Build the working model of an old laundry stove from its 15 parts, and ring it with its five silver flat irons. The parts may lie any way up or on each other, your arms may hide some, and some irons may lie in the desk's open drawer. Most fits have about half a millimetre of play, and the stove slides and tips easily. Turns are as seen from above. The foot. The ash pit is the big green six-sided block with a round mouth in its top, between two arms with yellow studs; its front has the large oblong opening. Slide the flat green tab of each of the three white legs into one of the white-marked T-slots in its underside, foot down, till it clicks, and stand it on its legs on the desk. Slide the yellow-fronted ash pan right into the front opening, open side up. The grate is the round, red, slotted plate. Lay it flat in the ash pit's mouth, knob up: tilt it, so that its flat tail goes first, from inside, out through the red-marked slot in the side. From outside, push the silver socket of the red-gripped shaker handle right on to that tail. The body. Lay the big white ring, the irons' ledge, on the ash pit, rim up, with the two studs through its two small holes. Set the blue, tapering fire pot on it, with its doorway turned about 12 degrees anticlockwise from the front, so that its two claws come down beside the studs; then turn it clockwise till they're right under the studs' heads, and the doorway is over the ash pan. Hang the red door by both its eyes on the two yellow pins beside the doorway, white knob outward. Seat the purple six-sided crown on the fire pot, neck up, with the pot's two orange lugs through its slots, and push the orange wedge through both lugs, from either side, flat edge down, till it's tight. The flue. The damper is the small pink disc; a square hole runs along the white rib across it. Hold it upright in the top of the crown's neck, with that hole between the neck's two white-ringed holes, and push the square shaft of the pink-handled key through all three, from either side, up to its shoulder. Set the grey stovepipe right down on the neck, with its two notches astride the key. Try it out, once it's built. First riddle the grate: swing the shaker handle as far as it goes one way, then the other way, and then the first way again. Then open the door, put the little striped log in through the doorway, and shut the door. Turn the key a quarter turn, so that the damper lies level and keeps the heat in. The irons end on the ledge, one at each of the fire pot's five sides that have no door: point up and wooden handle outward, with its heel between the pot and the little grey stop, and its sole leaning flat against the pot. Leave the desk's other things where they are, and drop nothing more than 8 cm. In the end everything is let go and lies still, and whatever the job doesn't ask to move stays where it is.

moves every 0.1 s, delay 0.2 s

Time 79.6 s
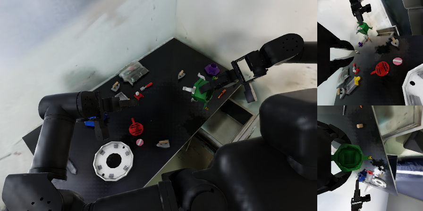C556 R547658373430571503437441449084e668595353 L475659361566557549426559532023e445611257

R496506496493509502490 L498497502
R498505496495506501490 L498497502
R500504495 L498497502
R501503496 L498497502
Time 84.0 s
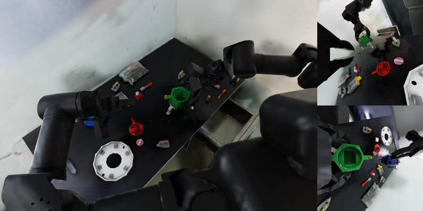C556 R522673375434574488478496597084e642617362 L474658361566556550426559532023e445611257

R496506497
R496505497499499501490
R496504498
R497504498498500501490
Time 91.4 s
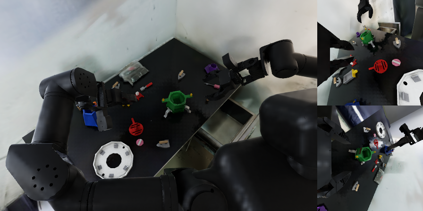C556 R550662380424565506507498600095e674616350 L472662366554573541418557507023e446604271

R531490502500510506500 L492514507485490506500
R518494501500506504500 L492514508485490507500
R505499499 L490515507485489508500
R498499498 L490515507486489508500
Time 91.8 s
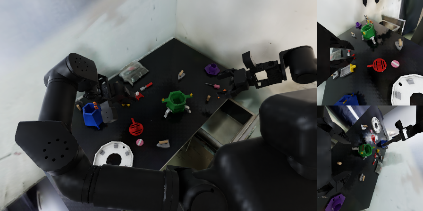C556 R562658381421559518522499598095e687615340 L470666369544584533415550487023e448600281

L489514509487488508500
L490514509488488509500
L489514508488488509500
L490514507488487509500e515487524
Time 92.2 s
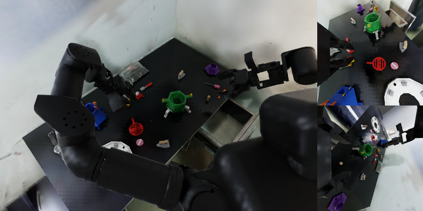C556 R563658381421558518522500597095e688615339 L467672372530593521414536464023e453595293

L489515508488487511500e516489523
L488514506489488512500
L490513506491488510500
L493511503494492506500
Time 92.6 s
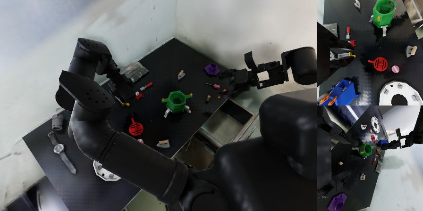C556 R563658381421558518522500597095e688615339 L464676377514599509419516444023e459591302

L496510501496496503500
L496510500497497503500
L497510500498498503500
L498509500498498502500
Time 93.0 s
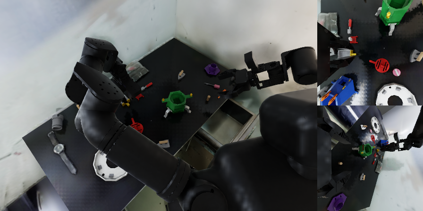C556 R563658381421558518522500598095e688615339 L462680378505600503424506435023e462591307

L498509499498498502500
L497509500498498502500
L498508499498498502500
L498505499
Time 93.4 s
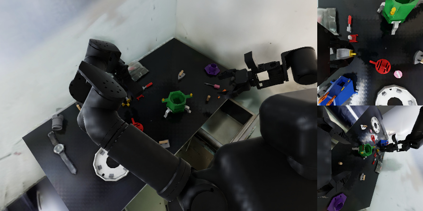C556 R563658381421558518522500598095e688615339 L461682379502600501425502433023e463592308

L499503498
L499502499
L499502499
L499502499
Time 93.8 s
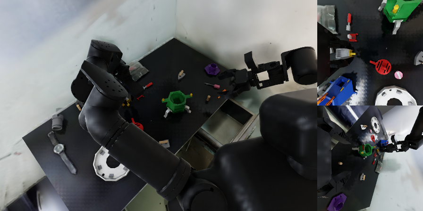C556 R563658381421558518522500598095e688615339 L461684379501600500426501432023e463592309

L499502498
L499502498
L499502499
L498501499
L498501499
L498502499
L499502499
L499502499
L499501499
L498508497
L498514496
L499512496
L499510497
L499510499
L499511499
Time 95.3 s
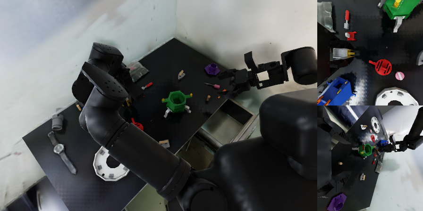C556 R563658381421558518522500598095e688615339 L461687378501600500426500433023e463594309

L499507499
L499506499
L499507500
L500508499
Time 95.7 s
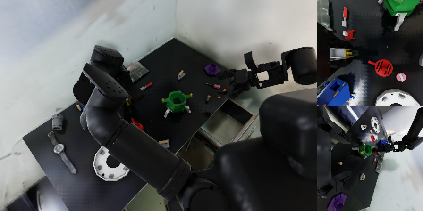C556 R563658381421558518522500598095e688615339 L461690378501600500426500432023e463595310

L500508500
L500505500501500500476
L499503500501500500476
L499501500500500500485
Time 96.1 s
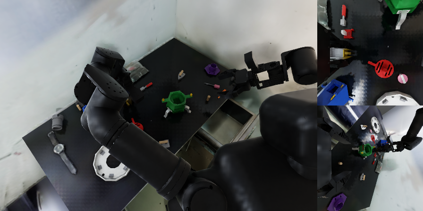C556 R563658381421558518522500598095e688615339 L461692378501600500426500432019e463596310

L500501500500500500491
L500501499500500500491
L500501499500500500491
L500500500
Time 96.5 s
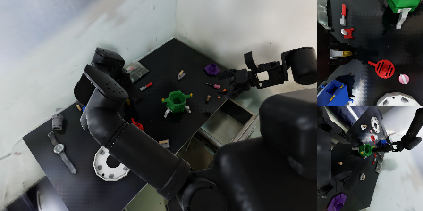C556 R563658381421558518522500598095e688615339 L460693378501600500426501433009e463596310

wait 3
R490500506505500497500 L497487496
R480500511509501493500 L495473491500501500491
R483501500510500492500 L489474482501504500491
R491502489510500492500 L485483474500505500491
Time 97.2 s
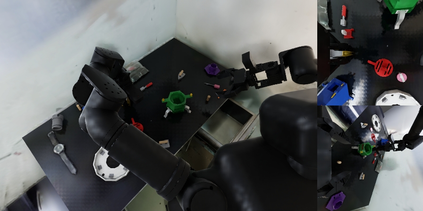C556 R560658383423560521523494597095e685615341 L460689377501600500426501433009e462594308

R494504484509500492500 L485488471500505500491
R498511480509499492500 L499491471500506500491
R505520479510499490500 L513494469500507500491
R506521480508499491500 L515496475500506500491
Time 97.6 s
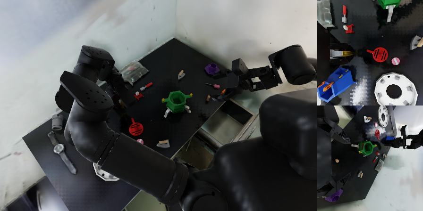C556 R556659380430564532523478595095e678613347 L455682367500600500421501438009e457590298

R505522483507498492500 L521497480500505500491
R507527487507499492500 L527499482500505500491
R508530486507499491500 L532500480500506500491
R505520489504499494500 L520500487500504500491
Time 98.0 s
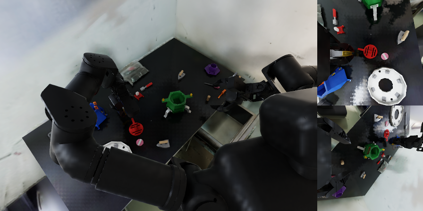C556 R558667373438568540519463591095e675614350 L462681357500600500417500445009e453589287

R505519489504499494500 L520500488500504500491
R508525490507500492500 L525500484501504500491
R508531484506499490500 L532501480500505500491e494507484
R505521489503499493500 L520500487500503500491
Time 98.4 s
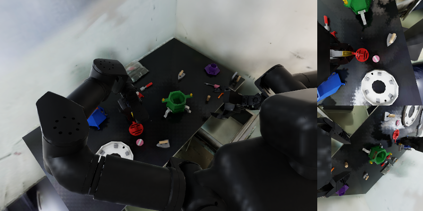C556 R561676370445569547515453587095e671617352 L472681351500600501413501450009e451589282

R504517492503499495500 L521499489500504499491
R506518494505500494500 L527499486500505500491
R507523490504499492500 L533500483500506500491
R504515494502500495500 L521500489501504500491
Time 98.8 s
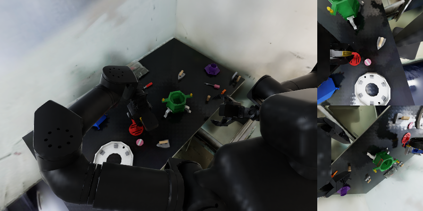C556 R563684366451570551509446583095e665620355 L482681345500600501411501455009e449591278

R502507498 L522500493501504500491
R501502501 L529500494500504500491
L536500491500506500491
L522501494500504500491
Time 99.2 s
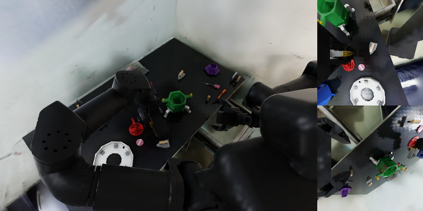C556 R564688364455572553506443582095e661623356 L493681341500600501408501460009e450590277

L523500495499504500491
L531500497500504500491
L537500495500506500491
L523501496500504500491
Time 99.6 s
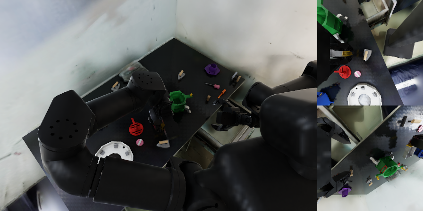C556 R564689364455572553506443582095e661623356 L504681339500600501406501466009e452586282

L523501497500504500491
L528501497500504500491
L528501496500505500491
L522501497500503500491
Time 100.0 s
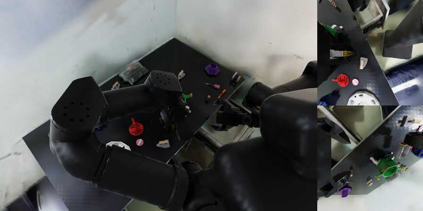C556 R564689364455572553506443582095e661623356 L516681338500600502404501472009e456582290

L515501498
L512502500500502500491
L511503502
L510503503499502500491
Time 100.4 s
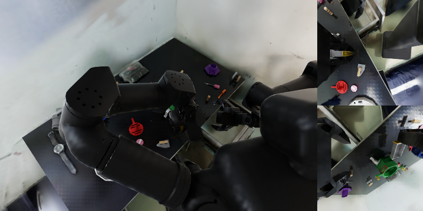C556 R564689364455572553506443582095e661623356 L524681337500600502403501475009e460580296

L508502503
L507502502
L506502502500501500491
L506502503
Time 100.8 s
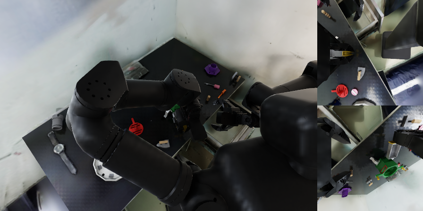C556 R564689364455572553506443582095e661623356 L527682338500600501403500478009e463579300

L506502503500501500491
L504501502
L502500501
hold
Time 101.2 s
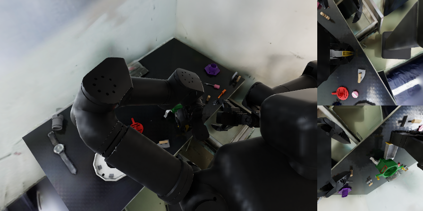C556 R564689364455572553506443582095e661623356 L529682338499600501402500479009e465579302

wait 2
L500501503
L500501505
L500500506
L500500505
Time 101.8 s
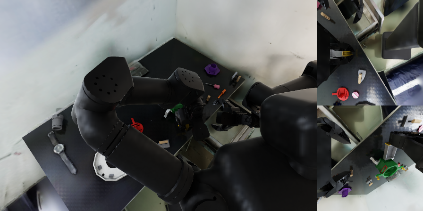C556 R564689364455572553506443582095e661623356 L530682339500600501402500479009e465579303

L500500503
L500500501
hold
hold
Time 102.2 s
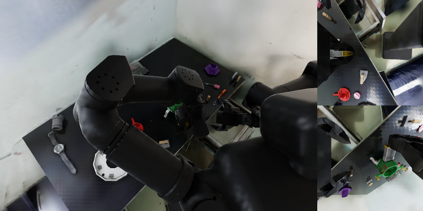C556 R564689364455572553506443582095e661623356 L529682341500600501402500479009e466579304

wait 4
L500500501
L500500501500500499491
L500500501
L499500502
L499500502
